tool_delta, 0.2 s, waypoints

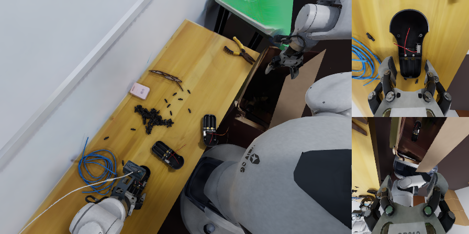R 426 695 420, -2 99 -17, 99 0 -13, 95. L -148 733 -32, 15 94 30, 88 0 -47, 76. Camera 752, 0 95 32, 100 0 0

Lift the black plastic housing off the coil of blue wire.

R501493499497502482501 L500500500500500500458
